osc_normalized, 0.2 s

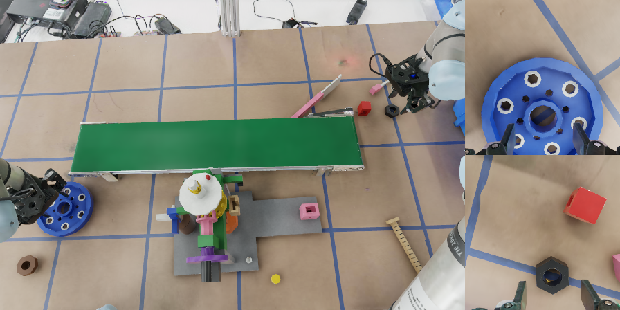R 660 -482 49, 0 0 -100, 95 32 0, 56. L 392 476 57, 0 0 -100, -81 59 0, 61. Camera 179 -22 807, 41 3 -91, -2 -100 -5

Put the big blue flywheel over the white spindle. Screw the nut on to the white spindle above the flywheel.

[0.001, -0.001, -0.072, 0.000, 0.000, 0.000, -0.29, 0.000, -0.001, -0.082, 0.000, 0.000, 0.000, -0.38]
